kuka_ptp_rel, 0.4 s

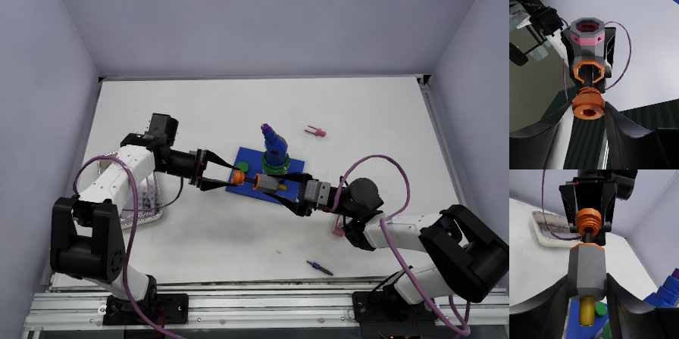R joints 37 82 22 74 -42 -22, 233 0 216, 17 97 17, 84 -24 49, 38. L joints -10 89 63 -48 71 -75, 247 89 236, -9 -95 -30, 84 -23 49, 34. Camera -155 47 969, 50 -1 -87, -1 -100 1

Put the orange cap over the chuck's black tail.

R: GRIP(0.0)
L: PTP_REL {A1 -0.77, A2 -0.05, A3 -0.66, A4 2.24, A5 -0.53, A6 -1.43}
L: GRIP(0.0)
